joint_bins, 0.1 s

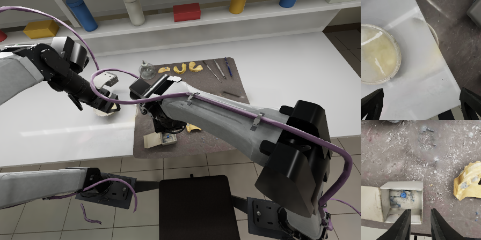R joints 61 130 112 -67 6 38, 238 88 81, 13 4 -99, 39 -92 2, 20. L joints 7 83 64 -62 4 22, 274 331 138, 16 -5 -99, -28 -96 0, 79. Camera 55 -5 557, 41 12 -91, 15 -99 -7

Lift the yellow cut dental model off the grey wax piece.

122 128 128 125 126 122 169 128 128 128 128 128 128 228
